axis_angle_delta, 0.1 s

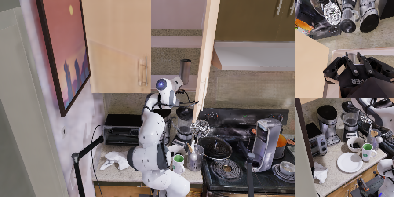R 513 -48 640, 78 -34 -53, 38 93 -5, 37. Camera -934 46 1397, 87 7 -49, 8 -100 0

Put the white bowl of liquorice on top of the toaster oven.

position: -1.4 1.2 -4.5; rotation: 0.13 0.97 -0.21 2.4; gripper: 3.6
